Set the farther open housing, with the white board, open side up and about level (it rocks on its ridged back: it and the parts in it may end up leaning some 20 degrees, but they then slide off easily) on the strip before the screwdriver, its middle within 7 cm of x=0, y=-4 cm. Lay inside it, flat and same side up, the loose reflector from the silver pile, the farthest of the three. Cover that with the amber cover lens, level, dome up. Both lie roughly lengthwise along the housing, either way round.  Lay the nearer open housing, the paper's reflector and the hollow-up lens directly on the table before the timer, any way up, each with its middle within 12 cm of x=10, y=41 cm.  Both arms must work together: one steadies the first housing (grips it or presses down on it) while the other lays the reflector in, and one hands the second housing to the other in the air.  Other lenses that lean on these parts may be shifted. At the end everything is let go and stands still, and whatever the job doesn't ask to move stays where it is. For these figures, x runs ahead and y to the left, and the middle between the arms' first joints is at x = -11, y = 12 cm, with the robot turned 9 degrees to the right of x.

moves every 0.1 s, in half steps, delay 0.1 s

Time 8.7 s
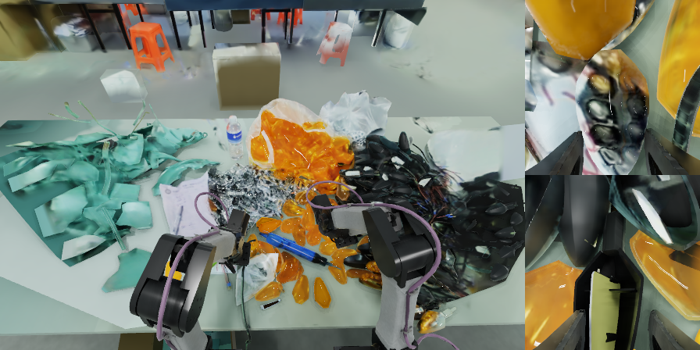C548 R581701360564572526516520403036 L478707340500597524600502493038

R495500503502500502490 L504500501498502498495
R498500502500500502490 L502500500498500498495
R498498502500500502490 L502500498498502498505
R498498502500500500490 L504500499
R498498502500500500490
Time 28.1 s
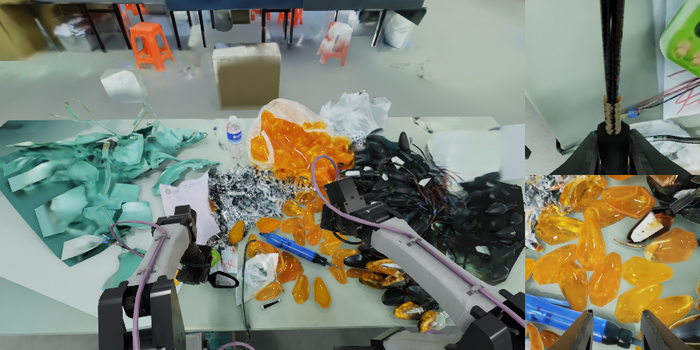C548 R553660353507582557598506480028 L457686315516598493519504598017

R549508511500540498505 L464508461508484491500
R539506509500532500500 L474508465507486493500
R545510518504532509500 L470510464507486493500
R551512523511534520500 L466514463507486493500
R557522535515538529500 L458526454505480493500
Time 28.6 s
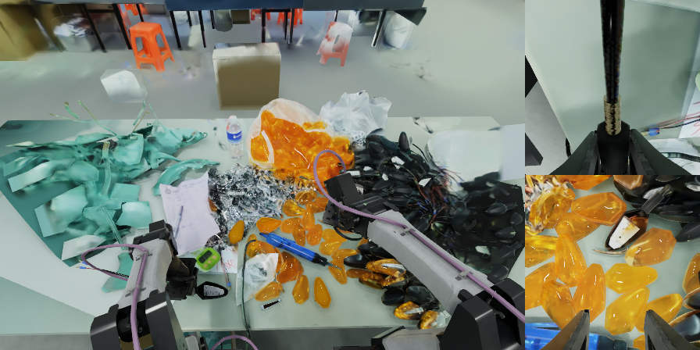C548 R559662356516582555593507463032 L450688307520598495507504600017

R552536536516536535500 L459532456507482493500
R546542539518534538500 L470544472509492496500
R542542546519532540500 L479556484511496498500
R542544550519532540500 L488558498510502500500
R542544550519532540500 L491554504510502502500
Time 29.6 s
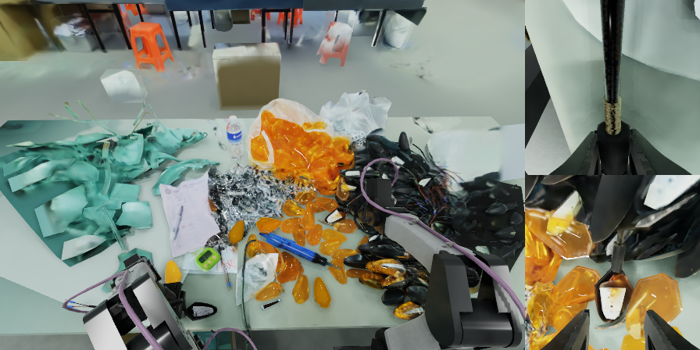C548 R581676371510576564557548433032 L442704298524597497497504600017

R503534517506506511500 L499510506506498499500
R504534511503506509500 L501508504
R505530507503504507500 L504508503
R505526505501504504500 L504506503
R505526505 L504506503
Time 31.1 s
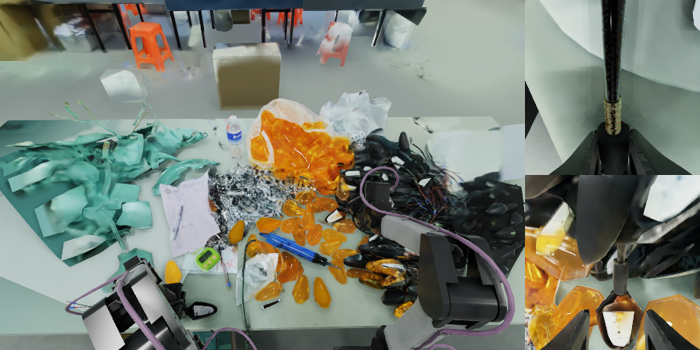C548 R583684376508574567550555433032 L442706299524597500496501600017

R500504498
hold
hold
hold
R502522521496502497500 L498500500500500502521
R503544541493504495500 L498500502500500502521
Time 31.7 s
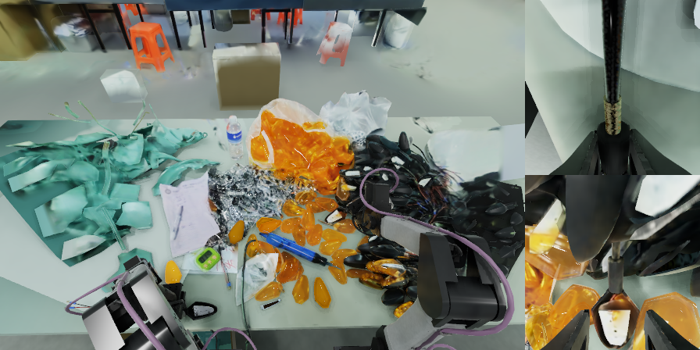C548 R583685375508575566550555433032 L442706299524597500496501600021

R505538541495504495500 L498500500500500502514
R506520548501504494500
R507506550509502496500
R507504552509502496500 L500470502
R505508541507500495500 L502440502
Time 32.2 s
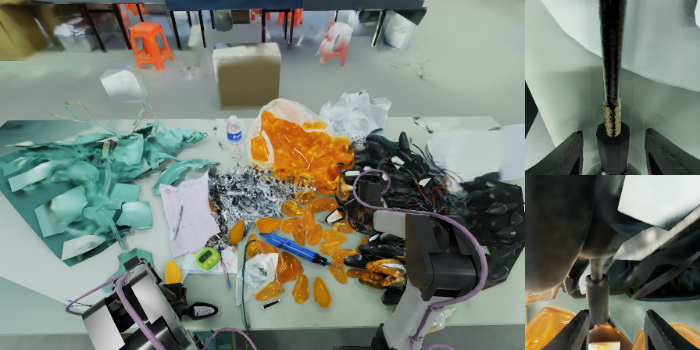C548 R584696381509578562549550429032 L442705299524597500496501600038

R502498533507500495500 L502432500
R504498525505500497500 L520426502498508498500
R502498521 L543430496493518495500
R503496517 L567434498491530492500
R502494513 L579438504491536494500
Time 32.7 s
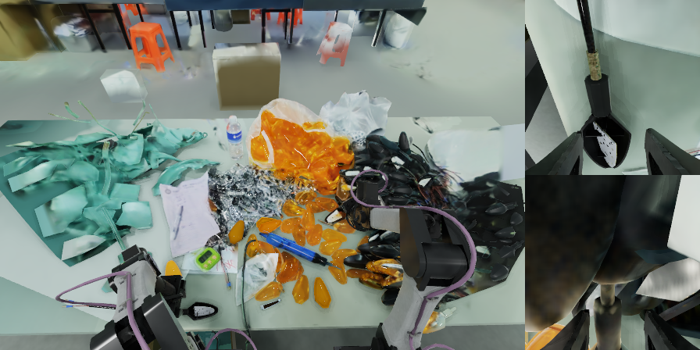C548 R584698385509577564549552430032 L444694301521598502504497600038

R503492509 L561458499491526494500
R503494509 L561460501491524494500
R503492509 L564458503493526495500
R503492509 L555462508494524497500
R503492509501500496494 L532472502496510497500
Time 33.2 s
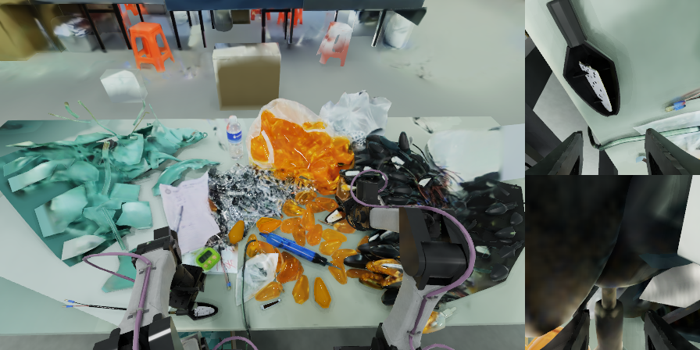C548 R584698385509576564549552430032 L458686303522597494529500596038

R503496507501500496494 L509484496494498497500
R500500500499500496488 L503490494496496497500
R500500498498500498488 L502490498
R501502496498500498488 L502490500
R503506494496502497490 L502490500
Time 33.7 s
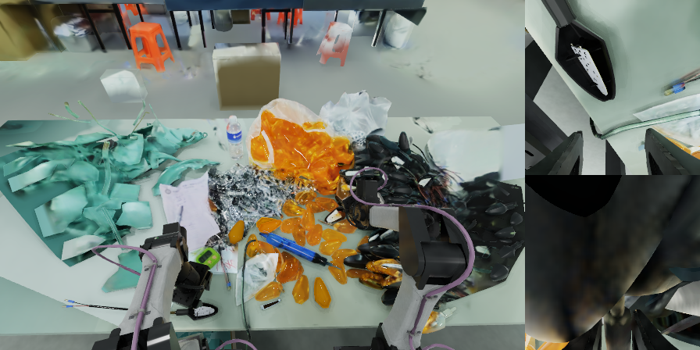C548 R584696387510575565550553431016 L460684303523597492532501595038

R503508492496502499492 L502492500
R503508492496502499492 L502494502
R503508492496502499495
R503508492496502499504
R496498489 L528498501502516502525
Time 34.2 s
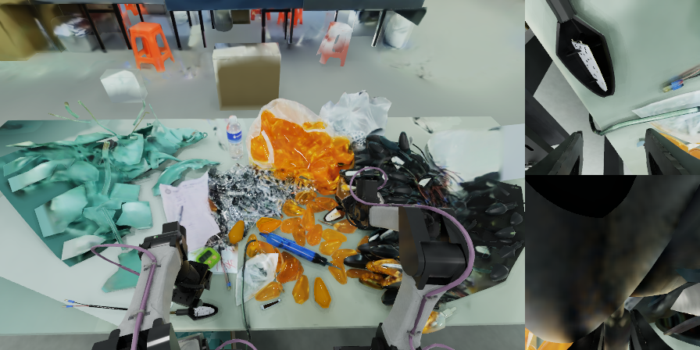C548 R584696387510575565550553432014 L460683303523597492531501595038

R488490486 L557498500505532505525
R484474485 L579498502509544506513
R483460483 L581500502509544508500
R480442484 L578504506509540508500
R476424496501498504500 L579504512511540508500
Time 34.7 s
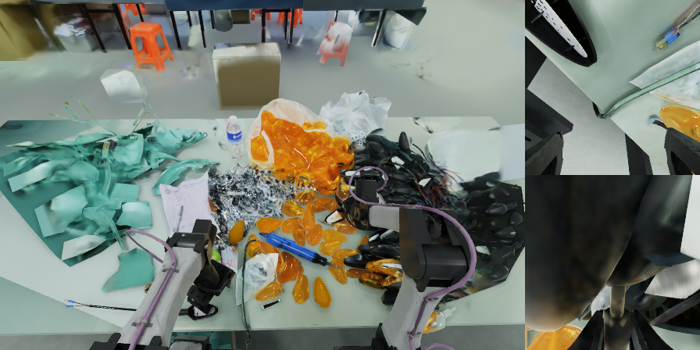C548 R584696384513578561549548427014 L474682302520597489554499584063

R481416505501502508500 L580502518513540508500
R488414512496506511500 L579504522515540509500
R493428507490508512500 L579506522515540509500
R496440497483510515500 L582506521517542509500
R499452492479512516500 L584506521517544509500
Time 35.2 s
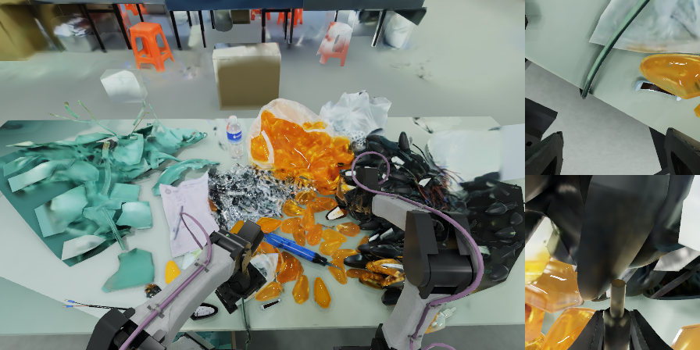C548 R584687383514584553546542422014 L491681301513598488578497562063

R501464486475514516500 L583506523517544509500
R503480482471514517500 L583506523517544509500
R506490477466516518500 L586508522517546509500
R507492475466516520500 L588508520517548507500
R505486474466516520500 L588510520517552507500
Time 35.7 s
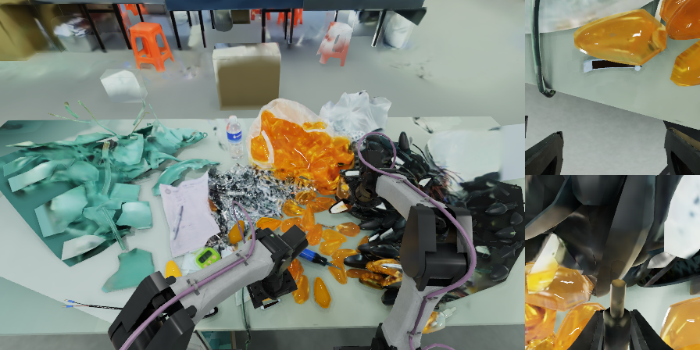C548 R586680383514592537537530412014 L509681302505599491593498536063

R498490479476510518500 L560510519513538506500
R496490479476510518500 L562514519513538506500
R494490477474512518500 L566518518513540506500
R494488487481510517500 L560518517511536506500
R497488485481512517500 L566526516509526506500
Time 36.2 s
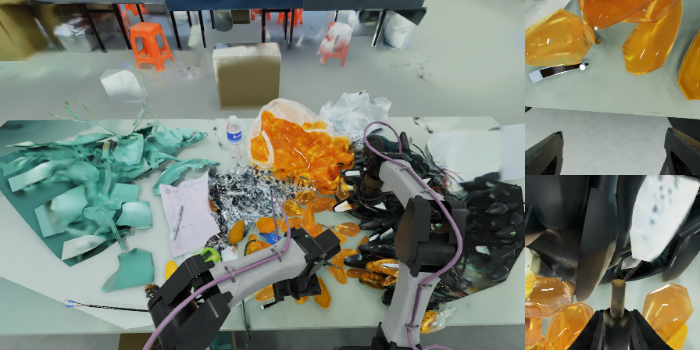C548 R589679381513597521529516406014 L523681304502600495599499513063

R495488481481512517500 L570528519508514503500
R497488485481512517500 L575530522508510503500
R495488485483510517500 L568532516506508503500
R493490484485510518500 L556530514506504503500
R491492484487508516500 L546528514506502501500
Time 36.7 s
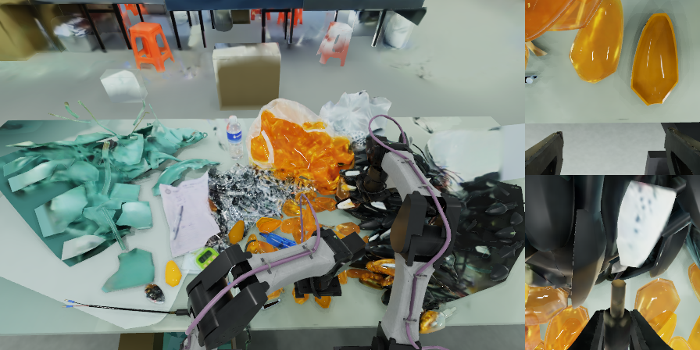C548 R591677380510599509523507403014 L536684306500600496600500505063

R488492488489508514500 L540526513506502503500
R488492490492506513500 L535526510506502503500
R487492494494506513500 L531524510506502503500
R489494494496506513500 L523524506506502503500
R489494496496506513500 L521524508506502503500
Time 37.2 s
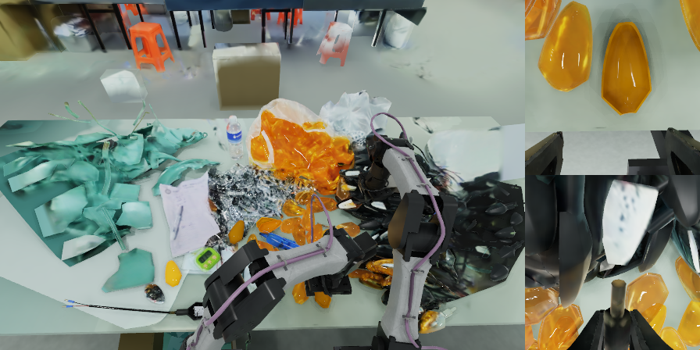C548 R592676379508600503521501402014 L543686308501600497600499505063

R491494496496506511500 L521524508506502503500
R490494498496506511500 L523524508506502503500
R489494496498506512500 L517524505505502505500
R489496496500506512500 L513522504505502505500
R489496496500506510500 L508520503505502505500
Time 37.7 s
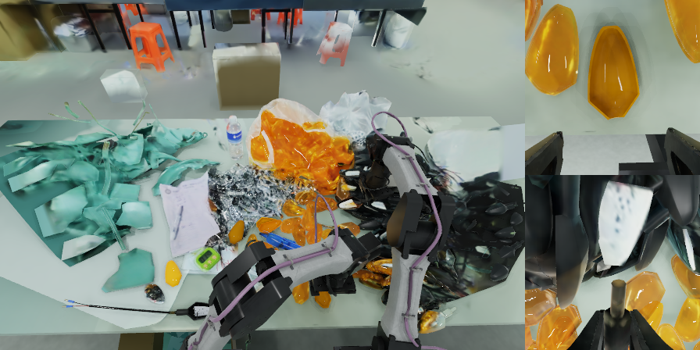C548 R592676378507600500520498402014 L546687308501600497600499506063

R488496498500504510500 L503520505505504505500
R488496498500504510500 L503520505505504505500
R490496500501504508500 L504520503505504505500
R494496501501502506500 L504516503
R495496503 L506510503
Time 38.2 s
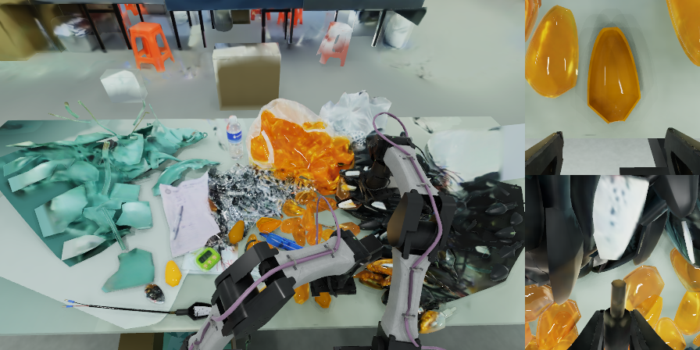C548 R591676378504600499518498402014 L546689308499600498600501505063

R498498502 L505504505
L503502505
hold
hold
hold
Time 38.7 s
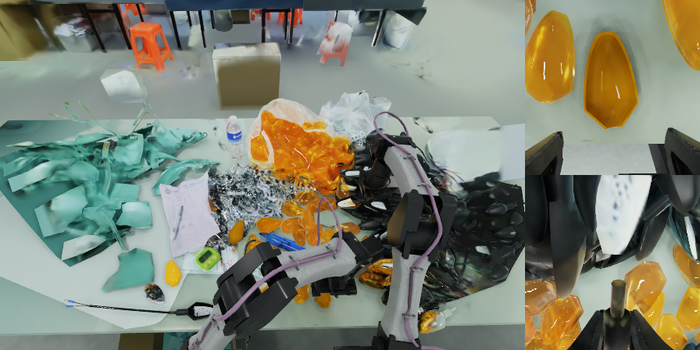C548 R591675378502600500518499402014 L547689309499600500600501505063

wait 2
L496526491498498500500
L495550485
L493568484
L498570487
L507556495
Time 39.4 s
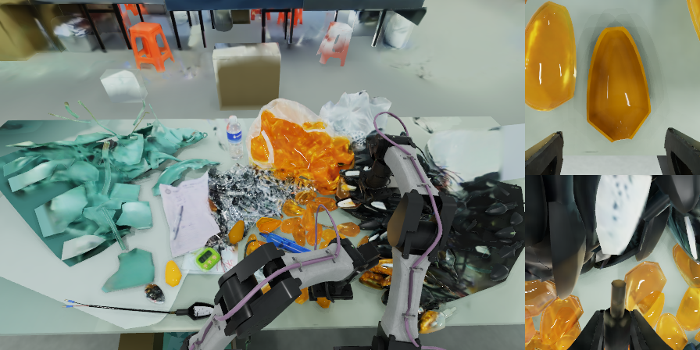C548 R591676378502600499518499402014 L545697307498600499600502504063

L508544499501494496500
L508530499501494496500
L505522497
L499514494
L495510493
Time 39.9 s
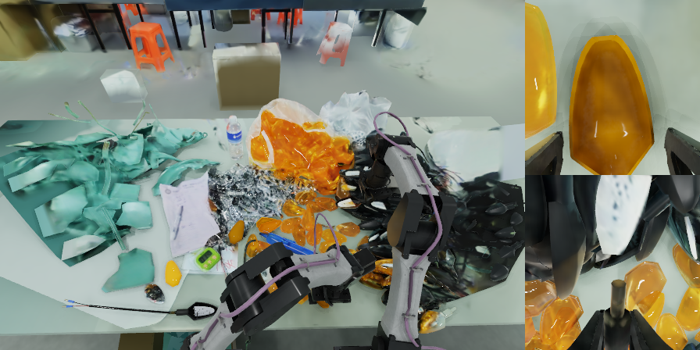C548 R591676378502600499518499402014 L546703308500600500600500505063

L495506493
L493506493
L493506493498498502495
L493504493498498502495
L497502495498498502492
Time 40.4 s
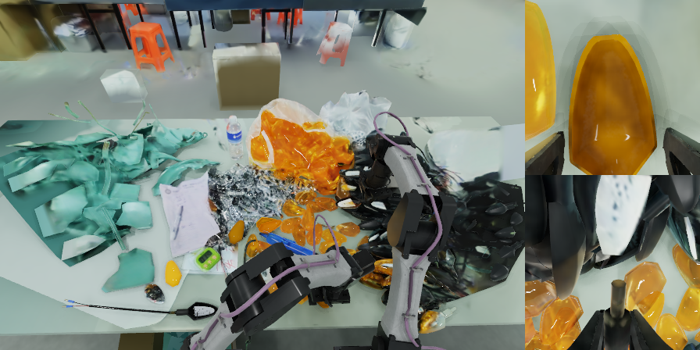C548 R591676378503600499518499402014 L546704307500600500600500506060

L501500496498498500492
L500500498498500500492
L500500498498500500492
L500500498498500500492
L500500498498500500495
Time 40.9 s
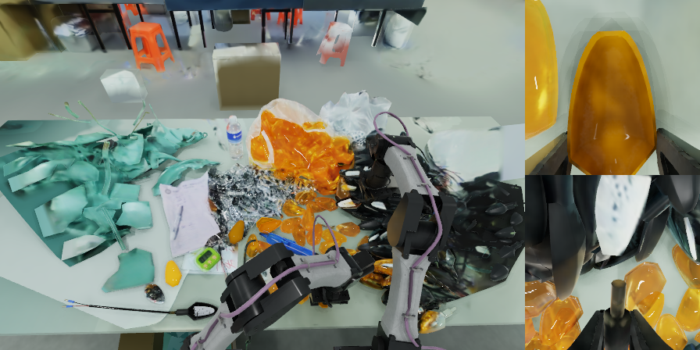C548 R591676378503600499518499402014 L546705307499600500600501506051

L500500498500500500495
L498472498500500500506
L498444500
L488402498
L486364501
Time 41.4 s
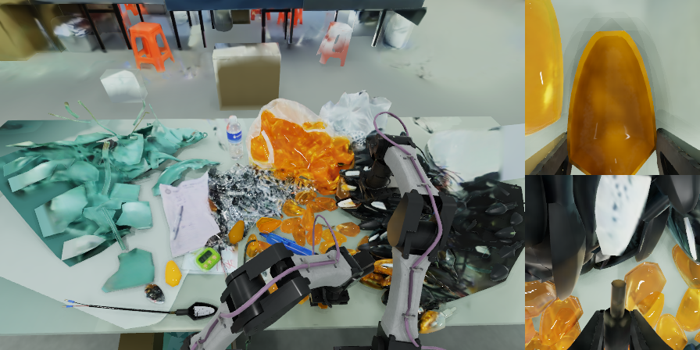C548 R591676378503600499518499402014 L545703306498600498600503506051

L487380502
L488416500
L486458498
L486480499
L493480503
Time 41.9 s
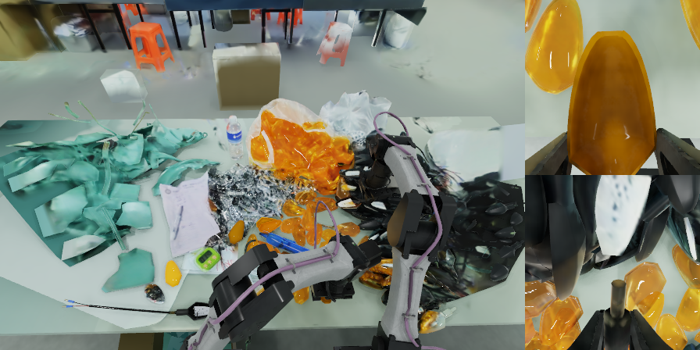C548 R591676378503600499518499402014 L544690306499600499600501506051

L497480504
L499480504
L501480506
L505482507
L505486507
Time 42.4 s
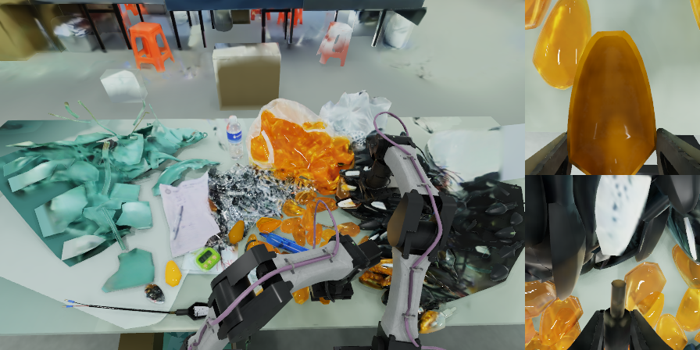C548 R591676378503600499518499402014 L543688306498600498600502506051

L503494505
hold
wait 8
R489502480 L470500509
R481504460 L440498516
R472502442 L415496521
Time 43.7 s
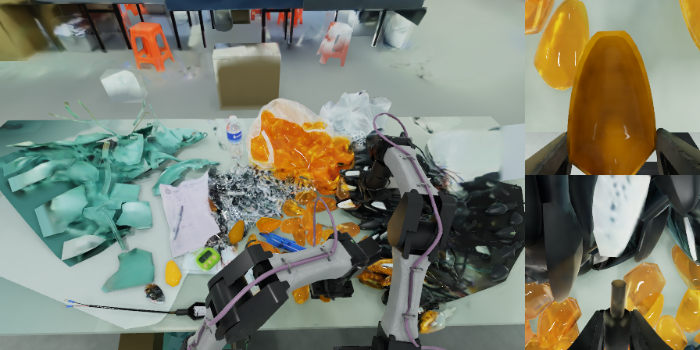C548 R590678376502600497518496402014 L542687307499600499600501506051

R469478448511500498500 L415492523
R465466457519500497500 L421494522
R461470458518500499500 L423500521500506498500
R461480454514500499500 L421502520500506498500
R466486453512500500500 L421502520500508498500
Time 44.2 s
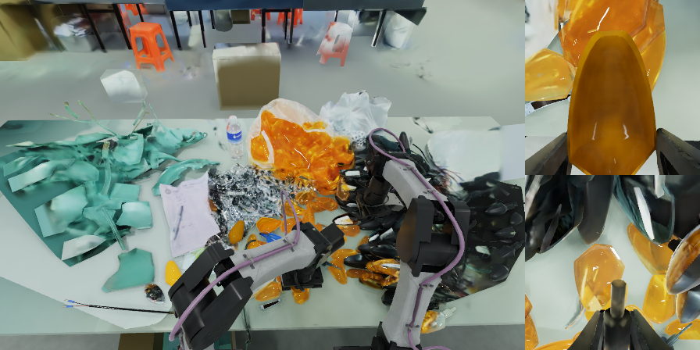C548 R586680362502600495518494402014 L523685311499600498600501509051

R466488451512500500500 L421500520500508498500
R466488449512500500500 L421500520502508498500
R465488447512500500500 L420502518500508498500
R466488449510500500500 L422502514500508500500
R468490443510502500500 L423504512500508500500
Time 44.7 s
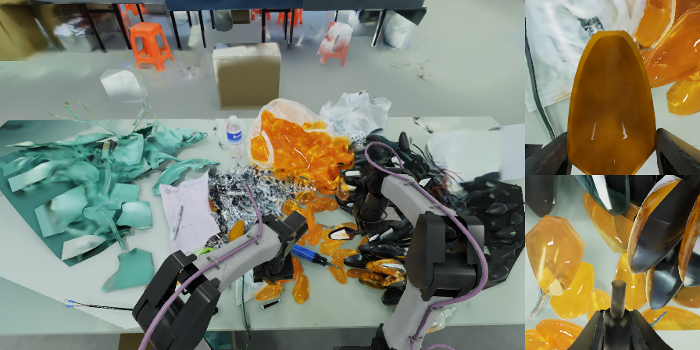C548 R580681350503600496518495402014 L505683316500600499600500510051

R469494437508502499500 L421506510500510500500
R473494444508502501500 L434508504498510500500
R476494441508502501500 L435508502500498500500
R480496433508504503500 L433510498498486502500
R480498442506504503500 L444512496498484502500
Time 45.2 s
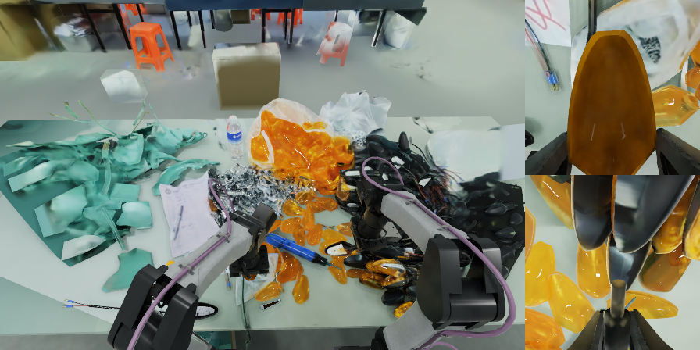C548 R576682337503600497517496401014 L490683319500600499599500512051

R481498438504504503500 L446512496498478500500
R480500431503504505500 L445514492498472500500
R483502436501504504500 L453514491498474500500
R484502432503506507500 L452512493498470500500
R485506426501506506500 L450514493500466500500
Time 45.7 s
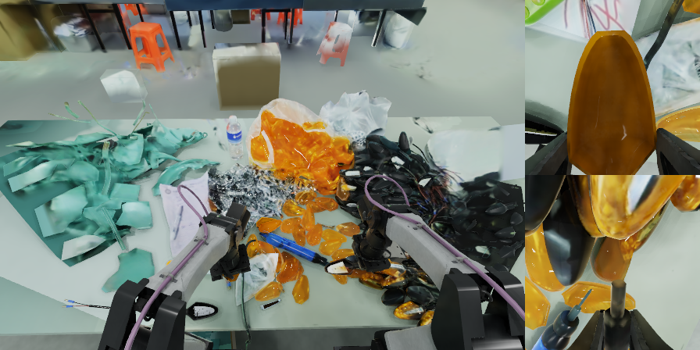C548 R574683324503600497514496401014 L477684319500600499596500529051

R485508434499504506500 L459514493498470500500
R483512434499504506500 L455516490500466498500
R484520430499504506500 L451516491500460498500
R485544434499502506500 L437522489500452498500
R488562453501502506500 L439522491500450498500
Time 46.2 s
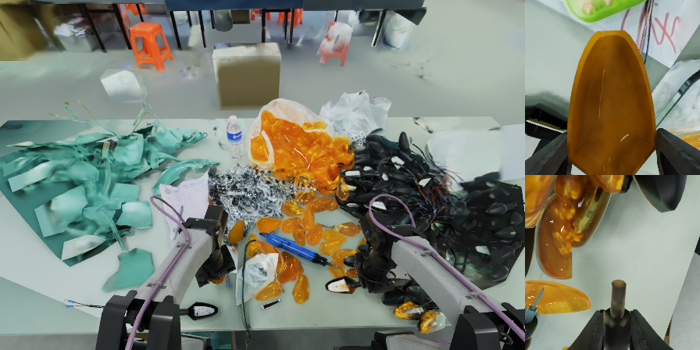C548 R573687310502600495511495401014 L466685317500600498586501550051

R487566479503500507500 L443526492500450498500
R489564496507500505500 L444530494500450498500
R488548510509500506500 L460546497502464498500
R488536512509500504500 L476556500502476498500
R488526512507500505500 L489560502502488498500
